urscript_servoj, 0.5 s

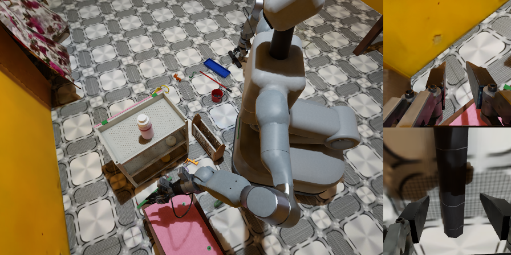R joints -47 12 -69 47 -32 15 11, 88 -801 64, 14 -22 -97, 85 53 0, 60. L joints 4 3 80 -113 -65 -7 -50, 443 545 353, 82 39 -41, 17 -86 -49, 23. Camera 208 707 1366, 9 -49 -87, -98 -18 0
servoj([-0.8280, 0.2063, -1.1997, 0.8274, -0.5625, 0.2553, 0.1923]) # right
rq_move(104) # right
servoj([0.0688, 0.0547, 1.3894, -1.9757, -1.1337, -0.1224, -0.8736]) # left
rq_move(197) # left

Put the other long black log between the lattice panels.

servoj([-0.8509, 0.3173, -1.2034, 0.6620, -0.5458, 0.2963, 0.2292]) # right
rq_move(102) # right
rq_move(194) # left
